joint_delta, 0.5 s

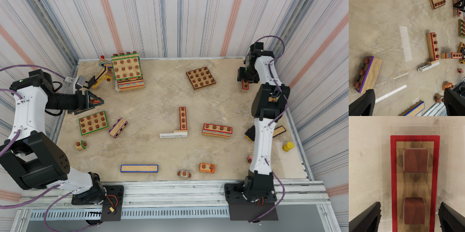R joints -7 152 142 -64 0 1, 566 -388 21, 27 -4 -96, -17 -99 0, 57. L joints 22 88 78 -76 48 22, 302 295 217, 33 -66 -67, -15 -74 65, 69. Camera -113 -6 845, 49 0 -87, -2 -100 -1

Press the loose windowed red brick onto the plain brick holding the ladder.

R500507505494502497443 L500500500500500500501
